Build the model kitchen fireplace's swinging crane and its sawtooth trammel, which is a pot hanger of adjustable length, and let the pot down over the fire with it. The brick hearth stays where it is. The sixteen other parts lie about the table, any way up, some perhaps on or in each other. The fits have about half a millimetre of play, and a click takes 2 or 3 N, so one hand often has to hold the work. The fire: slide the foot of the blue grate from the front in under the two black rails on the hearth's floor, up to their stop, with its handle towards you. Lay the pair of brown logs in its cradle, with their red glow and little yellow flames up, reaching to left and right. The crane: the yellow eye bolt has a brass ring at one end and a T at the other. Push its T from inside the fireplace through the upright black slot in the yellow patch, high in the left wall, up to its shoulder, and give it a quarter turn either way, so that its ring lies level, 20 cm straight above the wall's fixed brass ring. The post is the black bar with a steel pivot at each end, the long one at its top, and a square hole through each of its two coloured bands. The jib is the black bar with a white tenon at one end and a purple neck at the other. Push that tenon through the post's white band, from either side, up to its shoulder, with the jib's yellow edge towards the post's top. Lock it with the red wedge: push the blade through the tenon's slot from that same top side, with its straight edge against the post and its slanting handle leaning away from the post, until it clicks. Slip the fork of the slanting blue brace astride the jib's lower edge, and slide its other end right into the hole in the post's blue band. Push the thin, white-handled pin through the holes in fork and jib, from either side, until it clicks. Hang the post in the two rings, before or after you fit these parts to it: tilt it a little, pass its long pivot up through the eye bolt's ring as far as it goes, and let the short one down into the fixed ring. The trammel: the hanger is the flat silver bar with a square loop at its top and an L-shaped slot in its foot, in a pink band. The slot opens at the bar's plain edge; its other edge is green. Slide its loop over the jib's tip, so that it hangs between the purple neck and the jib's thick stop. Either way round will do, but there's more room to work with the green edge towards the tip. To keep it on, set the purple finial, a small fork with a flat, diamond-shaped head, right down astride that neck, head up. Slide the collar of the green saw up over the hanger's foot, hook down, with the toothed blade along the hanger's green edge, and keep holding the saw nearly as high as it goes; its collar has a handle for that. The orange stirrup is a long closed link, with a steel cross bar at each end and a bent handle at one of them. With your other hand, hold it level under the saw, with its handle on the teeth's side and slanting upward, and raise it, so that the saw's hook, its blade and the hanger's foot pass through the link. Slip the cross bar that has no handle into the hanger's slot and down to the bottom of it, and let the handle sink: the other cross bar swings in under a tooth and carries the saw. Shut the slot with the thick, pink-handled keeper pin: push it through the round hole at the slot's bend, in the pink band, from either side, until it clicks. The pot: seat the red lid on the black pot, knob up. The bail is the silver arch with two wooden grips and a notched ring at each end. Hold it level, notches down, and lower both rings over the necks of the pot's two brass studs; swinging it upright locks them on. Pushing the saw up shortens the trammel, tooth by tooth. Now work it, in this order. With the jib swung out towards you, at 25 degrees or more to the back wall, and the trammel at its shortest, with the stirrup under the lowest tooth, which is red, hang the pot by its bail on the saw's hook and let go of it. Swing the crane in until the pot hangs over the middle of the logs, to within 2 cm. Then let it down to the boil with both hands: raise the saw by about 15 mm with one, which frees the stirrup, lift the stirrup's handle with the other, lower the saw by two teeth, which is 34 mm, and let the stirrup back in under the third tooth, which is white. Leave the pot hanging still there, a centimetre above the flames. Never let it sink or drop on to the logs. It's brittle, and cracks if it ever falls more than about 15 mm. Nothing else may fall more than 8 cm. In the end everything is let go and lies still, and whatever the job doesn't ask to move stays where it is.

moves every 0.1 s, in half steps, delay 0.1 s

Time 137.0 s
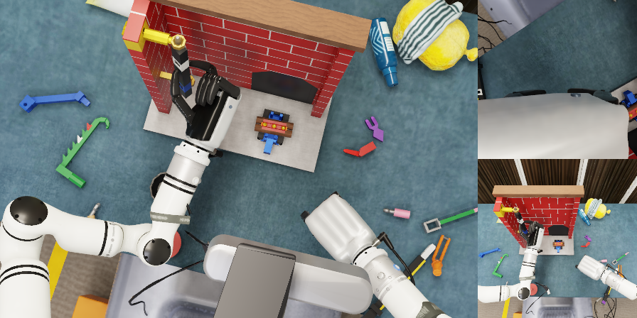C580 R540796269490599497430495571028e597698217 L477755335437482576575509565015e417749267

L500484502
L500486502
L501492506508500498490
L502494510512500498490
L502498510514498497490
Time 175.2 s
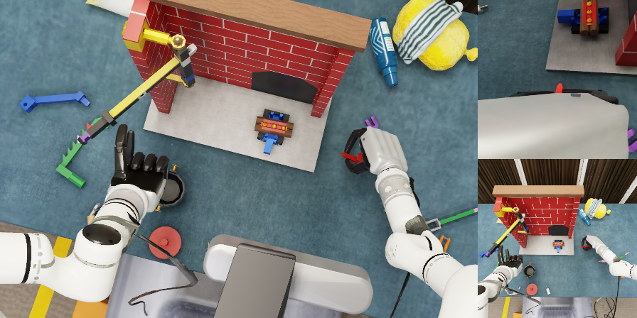C580 R557824308435576493510518598009e586723236 L456753306471501596504600501037e412670254

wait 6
R497494496496508509495 L503504495499490494496
R493488493489514518495 L503510493497480486500
R487482484482522532495 L504516489496466480500
R484476479477528539495 L504520489495454476500
R478474472473532548495 L507526486493446475500
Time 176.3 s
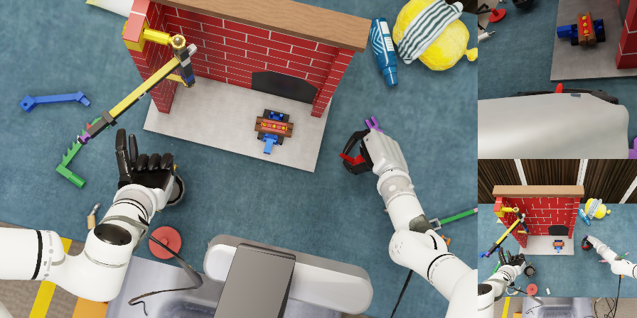C580 R555821307423563496519529594009e588721234 L456755305452507587516599501037e416671256

R472472471472534554495 L506530487491440473500
R473476465471536557495 L507534482489436474500
R471476465471534557495 L506536480489434476500
R468478463473534558495 L512538477488434480500
R468478463473534558495 L516538476488434480500
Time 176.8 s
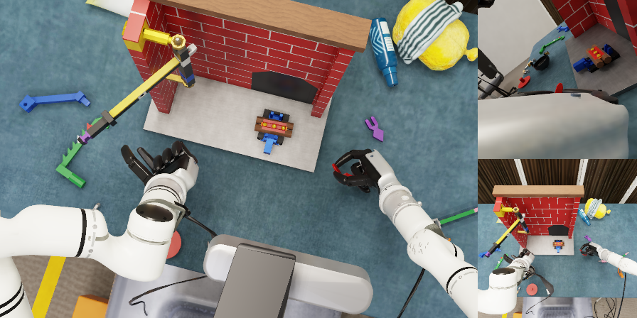C580 R548814299403521513524561576009e595722224 L457763300416529546537593508037e427676263

R466482460473534560495 L522540475488432482500
R462482461476534562495 L524540475488432482500
R462484461476536562495 L531540471487432484500
R462484461476534562495 L537540470487432484500
R462484461478534564495 L545542469487430486500
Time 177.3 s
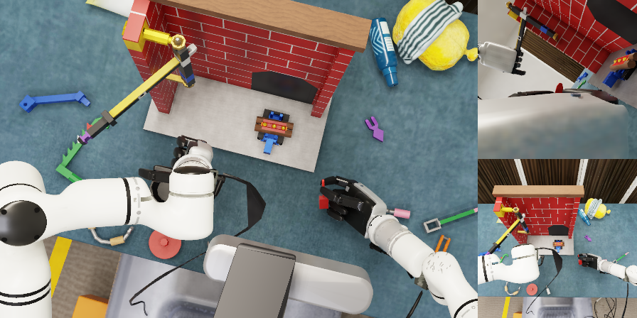C580 R540810290413477544505584554009e600732210 L464773293412546487543587524037e438683268

R462484463478536564495 L549540470487430486500
R462484463480536563495 L559540470487430488500
R460484463480536563495 L564542471487430488500
R462486465480538563495 L572544471487430488500e545560509
R463486467482538563495 L575542475486430491500
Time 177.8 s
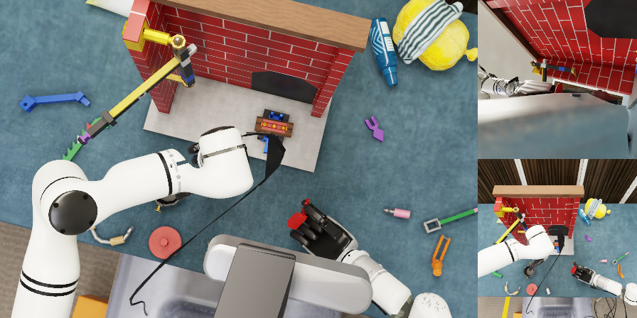C580 R531806281453451573473587541009e598746193 L478783285445551434533586539037e449694271

R478490482491524536495 L546526485491460496500
R491494496498508513495 L513510495498488498500
hold
hold
hold
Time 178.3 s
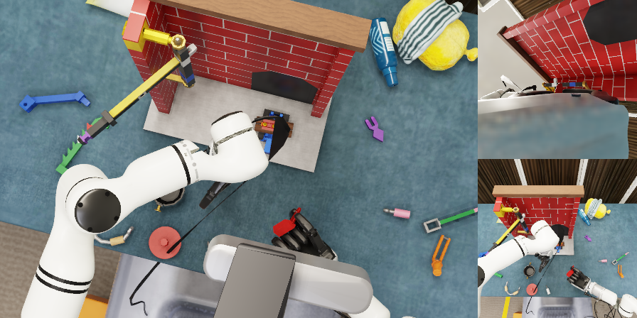C580 R528805278474447581460582541009e592755182 L486787282465549420526587542037e455701272

hold
R488494490494512520495 L537518493495470497500
R478492482487524539495 L575536485491440496500
R474490481488526541495 L586546479491438496500
R481492485491524535495 L579544478491444496500
R488496490493518524495 L567538480493456497500
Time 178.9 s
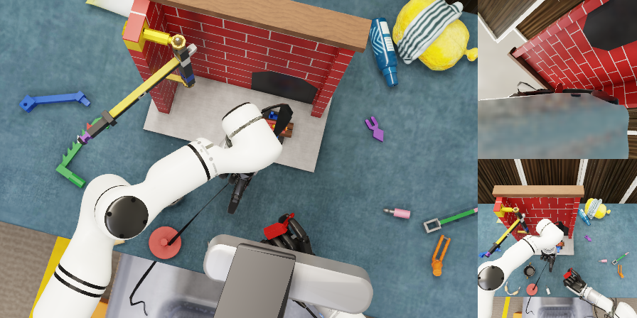C580 R524803276498450586449575542009e586760175 L500794280499546411512588545037e462709270

R490498492495512517495 L558534482494462499500
R495498497498506509495 L541526480496476499500
L525520481498486500500
L512510489
L505504495
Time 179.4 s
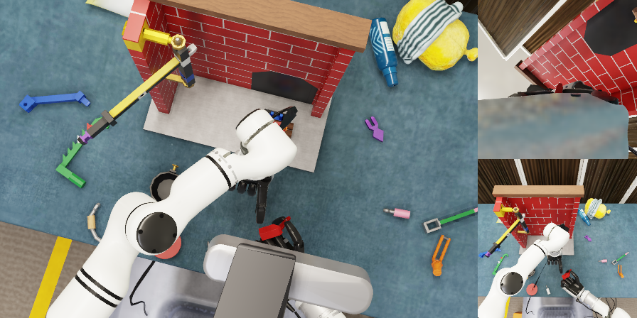C580 R523803274509453588444571544009e581763170 L510800276521543412502590544037e470718266

hold
hold
hold
L504504487
L508510478498502500500
L503508485
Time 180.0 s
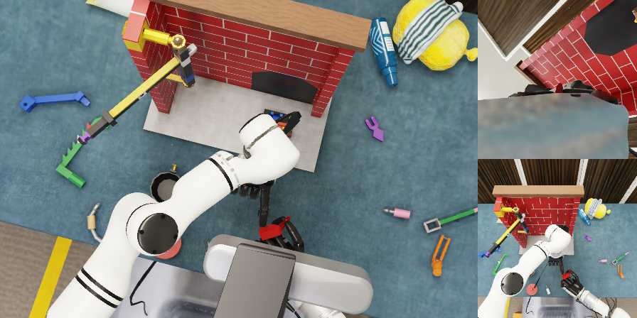C580 R523803274509453588444571544009e581763170 L511801274521542412502590544037e470718265

L504508487
L505508485500502500500
L504508487
L503506493
L502508491500502500500
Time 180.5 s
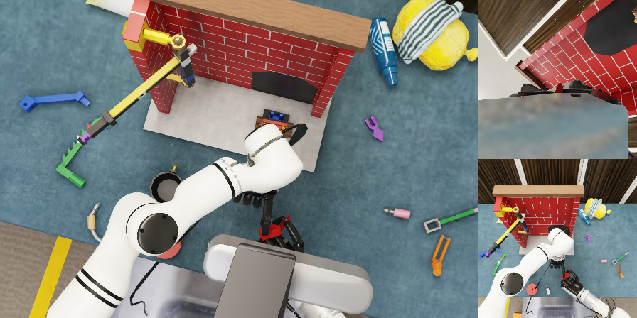C580 R523803274509453588444571544009e581763170 L513803270520541411503590543037e470718265

L502508489
L502508489
L501506494500502500491
L500504500500502500491e505506497
L500502500500500502487
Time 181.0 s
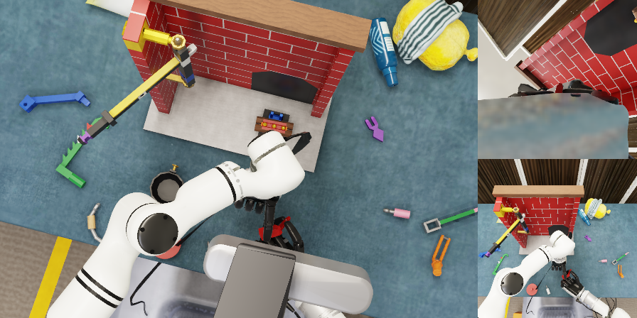C580 R523803274509453588444571544009e581763170 L513804268519541411503591542031e470718265

L499502496500500502492
L500502498500500500480
L500500498500500500483
L500500500498500500487
L500500500498500500487
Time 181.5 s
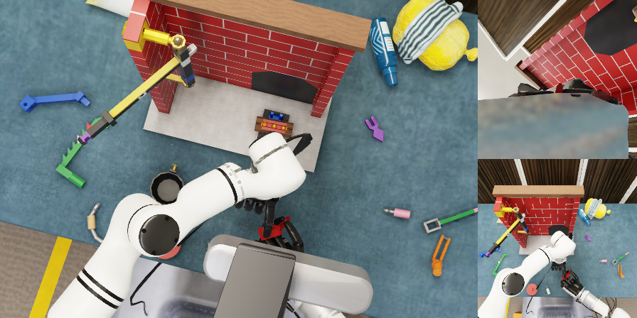C580 R523803274509453588444570544009e581763170 L513805268518541411503590543017e471718265

L502500498500500500487
hold
hold
hold
hold
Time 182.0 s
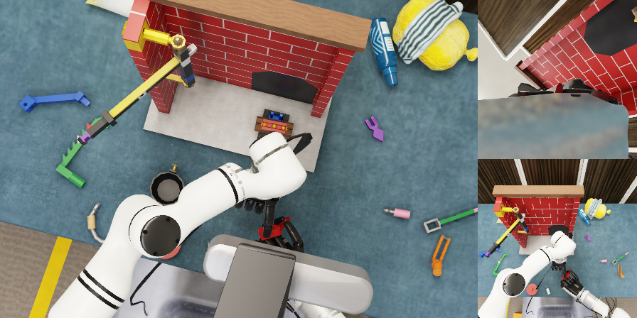C580 R523803274509453588444570544009e581763170 L513805268518542411503590543017e471718265

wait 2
R500500500500500500514
hold
R500500498500500500510
R499500496 L497500505
R499500496500500502513 L497500505
R497500496500500502513 L499500504
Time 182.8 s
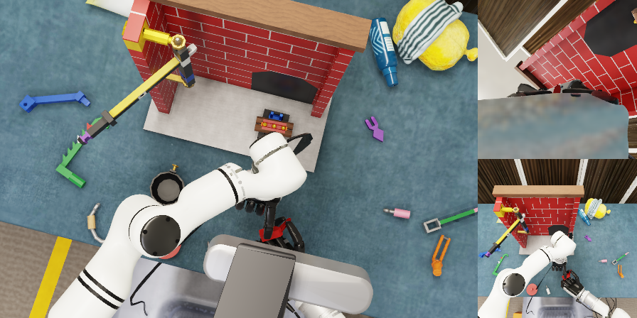C580 R523803274510453588445571544014e581763169 L514804267518541411503591542017e471718265

R504510491500500500508 L495486515511508502490
R509518486 L491472526519516502490
R515524481 L491450545530532506490
R516524480 L489438555536544509490
R513520485 L494424562539552511490
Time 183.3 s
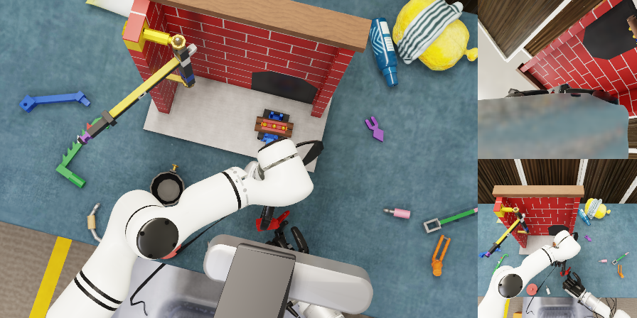C580 R526807271510453588445571544021e580763168 L512798273502553415508584553017e471710264

R510516488 L493416569542558514490
R503506493 L496414570540560517490
L497414566534562518490
R496498499 L497418566531562520490
R496498499 L499420566529562523490
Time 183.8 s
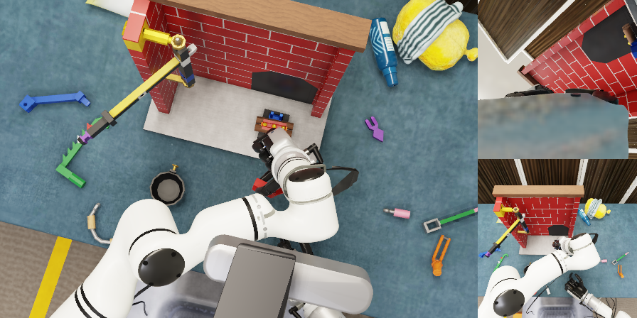C580 R528810270510453588445571544021e580763168 L510777289455572448532568566017e475697257

R498498498 L498424564528562527490
R498498498 L496426564524562530490
L492430565523560534490
L489432565521556535490
R496498499 L484434564522554540490
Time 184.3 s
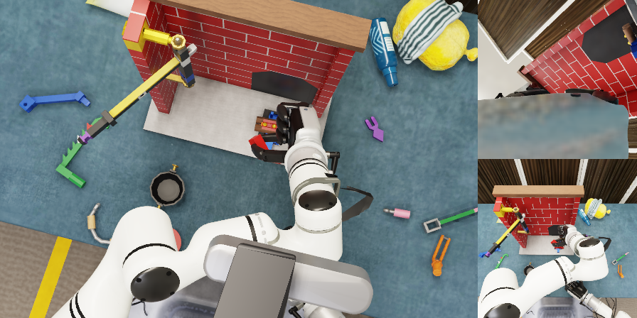C580 R528810269510453588445571544021e580763168 L508759305420560499549567556017e474690253

L479436567523552542490
L471440571523550546490
L464440574526546548490
L452442579530542549490
L449444580534540550490
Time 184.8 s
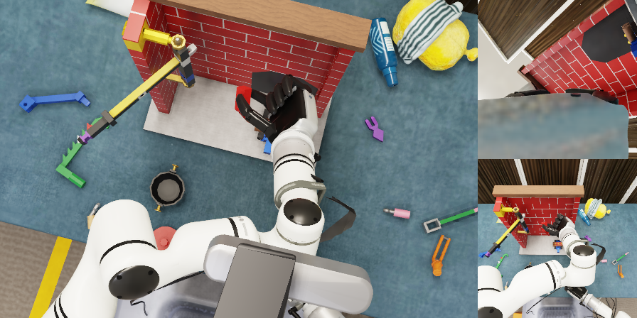C580 R527810269510453588445571544021e580763168 L502744322414519547543576549016e468684255

L444450576536532546490
L445456570534528540490e460490522
L451464559531522533490e464498524
L455474550527516525490
L475488527515508513490
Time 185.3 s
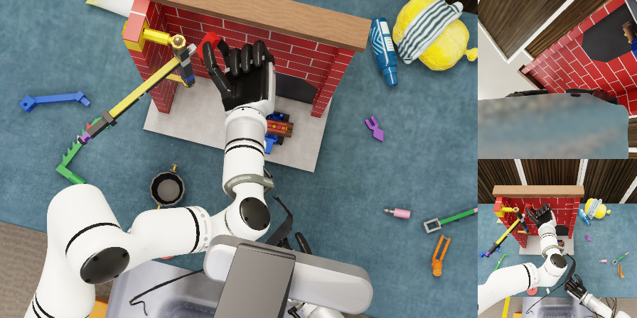C580 R527810269510453588444570544021e580763168 L489732339429474566531573561016e460680259

L490496510503502505490
hold
hold
hold
R502500500 L493498507507502503490
L487500515511506506490
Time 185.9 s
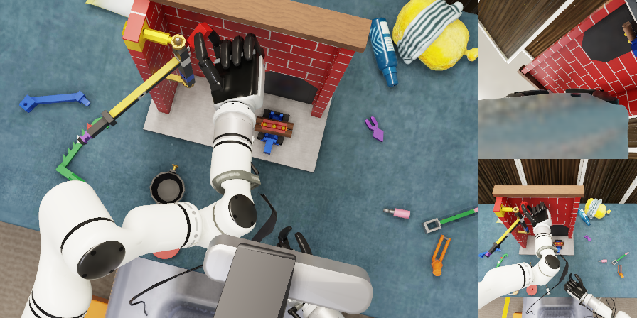C580 R527810269510453588444570544021e580763168 L487731342432468566529571564016e458680260

L486504511507504507490
L493504504
hold
hold
L500506498
L499512496500502498490
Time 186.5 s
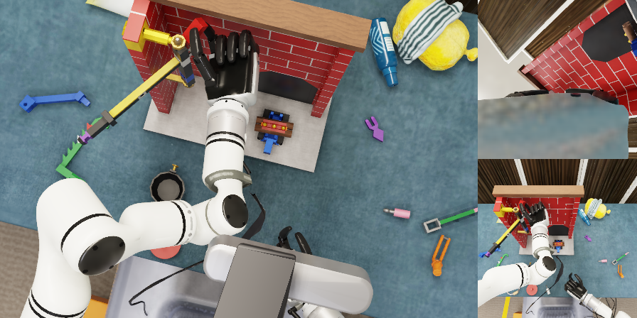C580 R527810269510453588444570544021e580763168 L485731343434464566529569566016e458681261

L497514496
L495512497500502500490
L497514496502502500490
L498510498
L498510500
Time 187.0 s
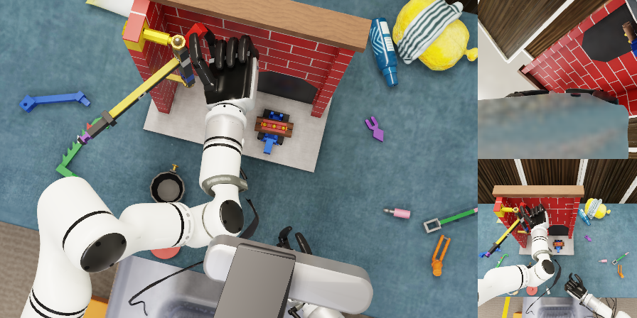C580 R527810269510453588444570544021e580763168 L485734342435465567531569566016e458682262

L498510500
L498514500
L498512500
L496518501
L496522501
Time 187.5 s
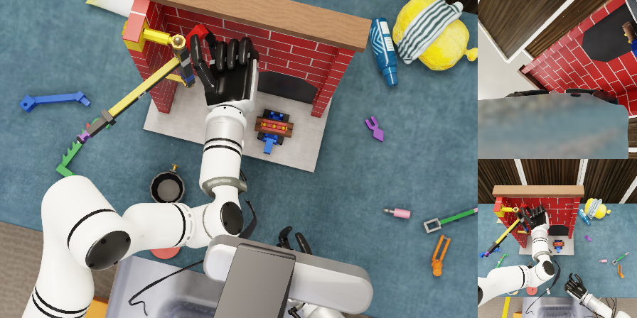C580 R527810269510453588444570544021e580763168 L485736342435464567531568567016e458684262

L496524499
L500500500500500500490
L500500500
hold
L500504500
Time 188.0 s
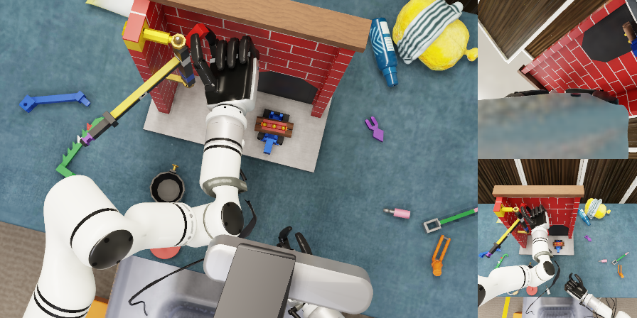C580 R527810269510453588444570544021e580763168 L486736343435463567531567568016e459685262

L500504500
L498504498502498498490
L496502499
L496500499504498497490
L495500497
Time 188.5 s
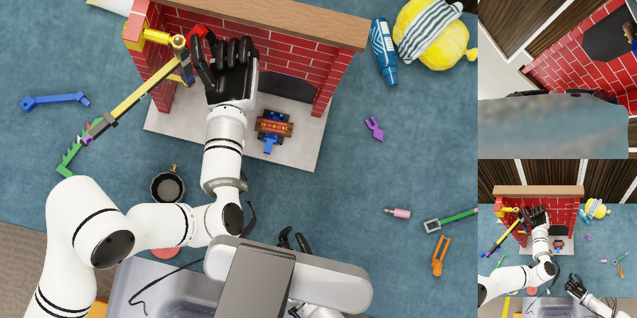C580 R527810269510453588444570544021e580763168 L485736342434463566532566569016e459685262

L498506498
L498510498
L498516498
L498520498
L498524498
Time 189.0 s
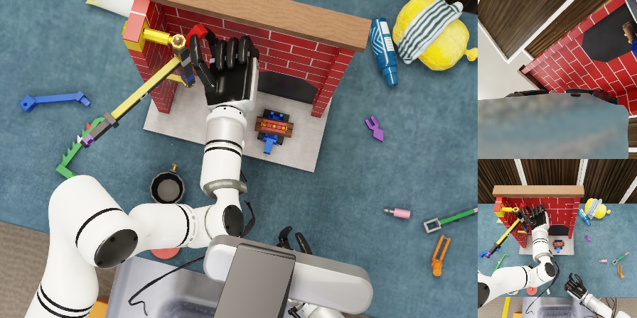C580 R527810269510453588444570544021e580763168 L485735342434462565532564570016e460686263

L498530498
L496530499
L500500500500500500490
L500500500
hold
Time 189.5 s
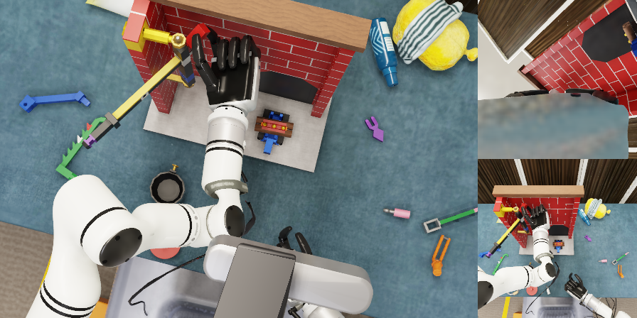C580 R527810269510453588444570544021e580763168 L486736343434460564532563571016e461687263

hold
hold
L500500500
L500496500
L498494500502498498490
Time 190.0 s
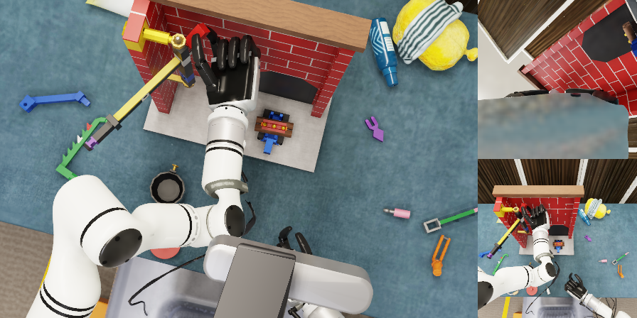C580 R527810269510453588444570544021e580763168 L486736343434461564532563571016e461687263

L496494501501494496490
L498494500503494493490
L498492500503494493490
L498492502503496495490
L498492502503494495490
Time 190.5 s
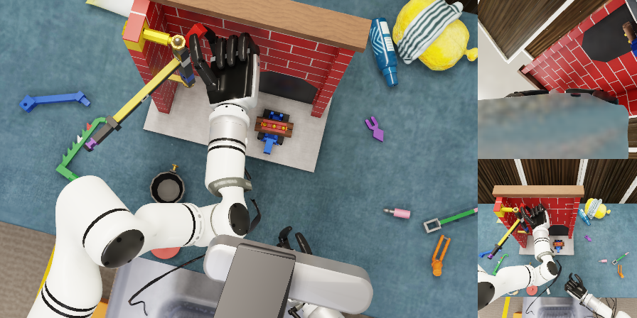C580 R527810269510453588444570544021e580763168 L485736343430464562531562572016e462688263

L498492500503494495490
L498492500503494495490
L498492502503494495490
L498492502503494495490
L498494500
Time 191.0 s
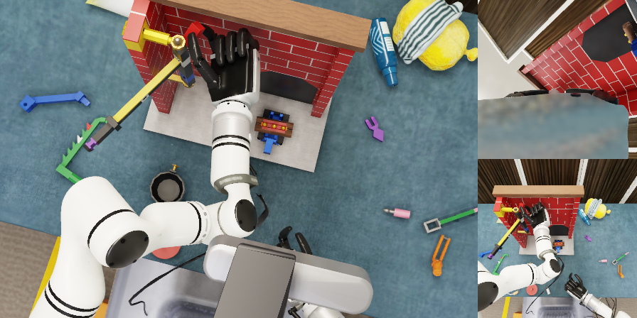C580 R527810269510453588444570544021e580763168 L484735343426466557530560574016e463689263

L500494500
L500494500
L500494500
L500494500
L500494500
L500494500
L502496500
L502496500
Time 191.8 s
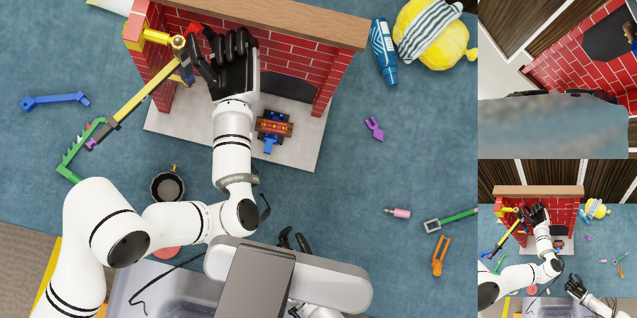C580 R527810269510453588444570544021e580763168 L484735343425466556529559575016e463689263

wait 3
L502496500502502498490
L502494498503504495490
L500500498
L498506498
L496510501
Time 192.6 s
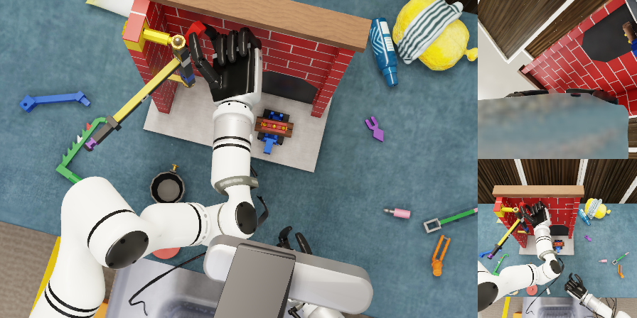C580 R527810269510453588444570544021e580763168 L484734343425467557532557575016e463689263

L496512501
L496514501
L496518501
L496524501
L496528499
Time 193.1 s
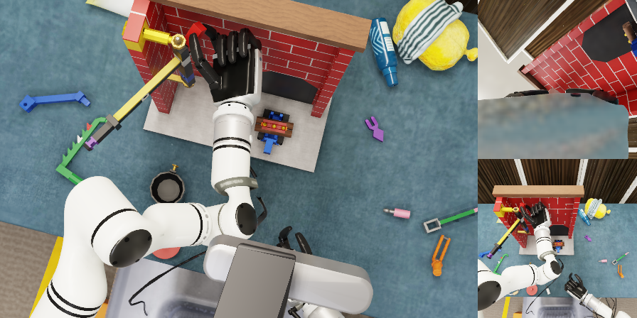C580 R527810269510453588444570544021e580763168 L485735343425466557532556576016e464690263

L496530499
L496532499
L498522500
L498522500
L500500500500500500490
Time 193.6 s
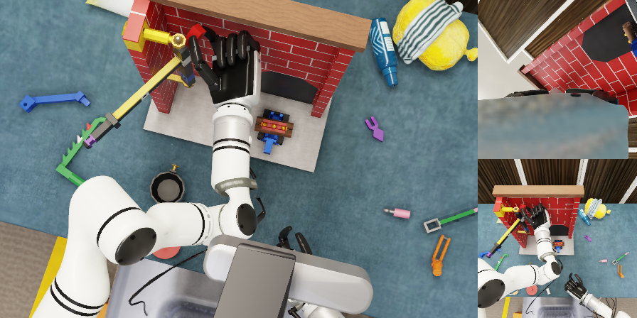C580 R527810269510453588444570544021e580763168 L484738343425465556532556577016e465692263

hold
hold
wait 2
L498504500
L498504500496500501490
L498508500
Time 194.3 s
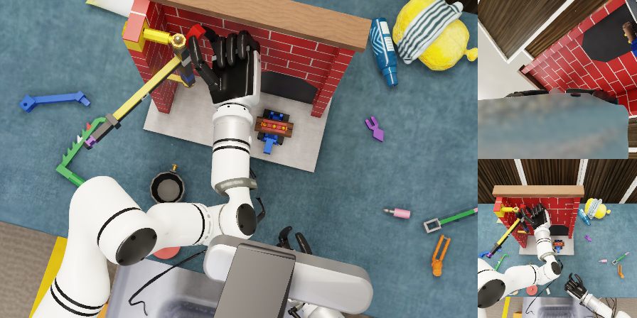C580 R527810269510453588444570544021e580763168 L484738343425465557532556577016e465692263

L496510501496500501490
L498516500
L498520500
L498520500
L498522498
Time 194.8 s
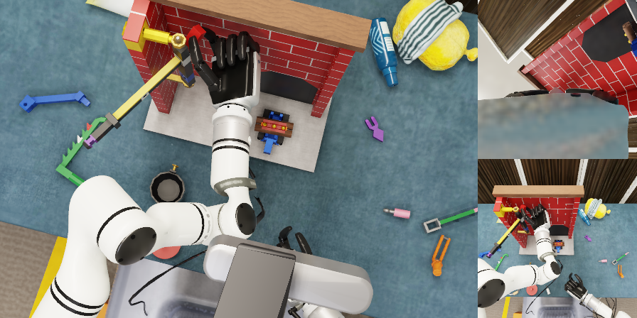C580 R527810269510453588444570544021e580763168 L484739343426465557532557576016e465693264

L498526498494500501490
L498530498492500500490
L496532499492500500490
L495534497492500500490
L500500500500500500490
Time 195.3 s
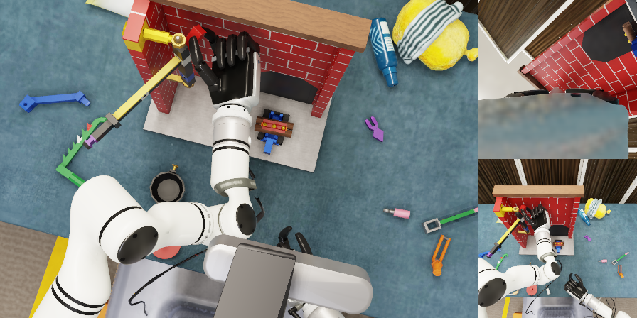C580 R527810269510453588444570544021e580763168 L484740343426464557532556576016e465694264

L500500500
hold
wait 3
L500506500
L500506500
L500504500
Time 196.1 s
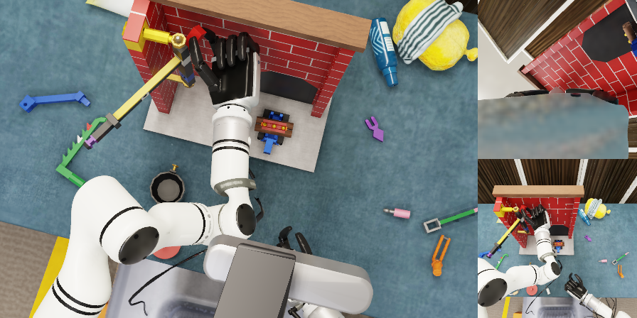C580 R527810269510453588444570544022e580763168 L484740343426464557531556576016e465694264

L500504500
L500512500
L500514500
L500514500
L500514500
L500514500
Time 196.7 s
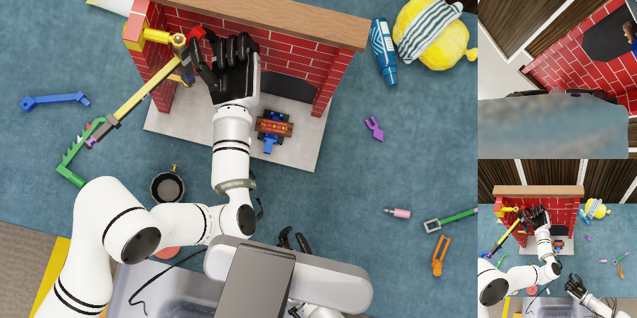C580 R527810269510453588444570544022e580763168 L484740343426463556531555577016e466694264

L500514500
L500514500
L500514500
L500514500
L500514500
L500514500
L500514500
L500500500500500500490
hold
L500500498
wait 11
L500502500
hold
hold
hold
L500514498
L500518498
L498518498
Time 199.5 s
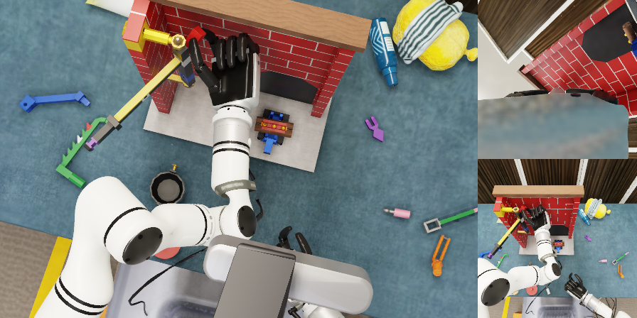C580 R527810269510453588444570544022e580763168 L484740343426463556531554578016e466695264

L498518498
L498518498
L498520498
L498520498
L498520498
L498520498
L498520498
L498520498
L498520498
L498520498
L498520498
L500500500500500500490
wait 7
L500500500496500501490
L500502502492500502490
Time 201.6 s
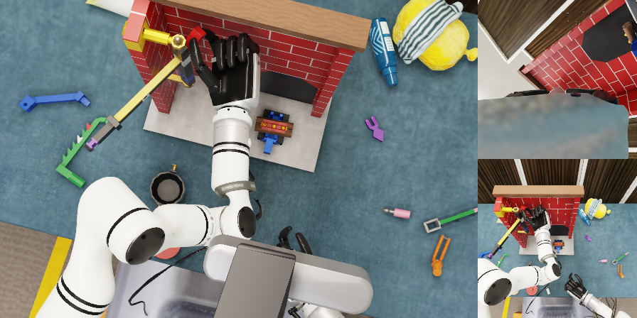C580 R527810269510453588444570544022e580763168 L484740343426462555531554578016e466696264

L498502502492500500490
L498500502492500500490
L498500500
L498504500
L498506500
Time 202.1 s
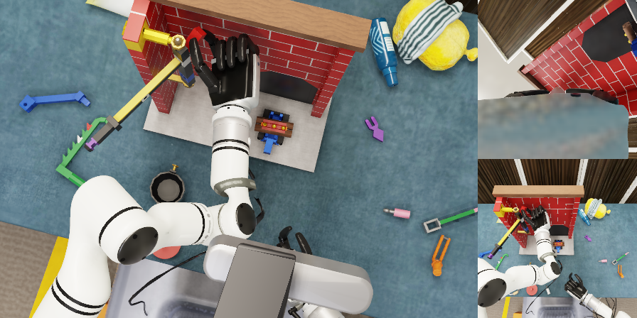C580 R527810269510453588444570544022e580763168 L484741343426465558531559575016e465693264

L498506500
L498506498
L498508498
L498508498
L498510498
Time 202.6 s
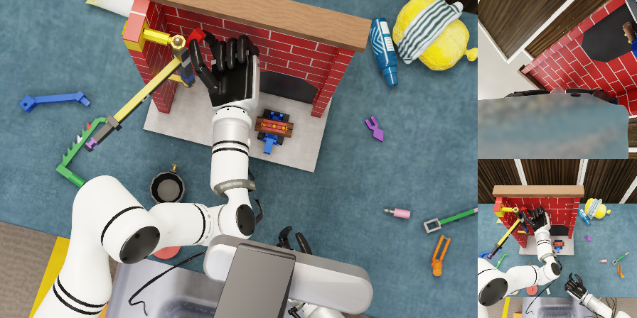C580 R527810269510453588444570544022e580763168 L484742343426465558531558575016e465694264

L498510498
L498510498
L498512498
L498512498
L500500500500500500490
hold
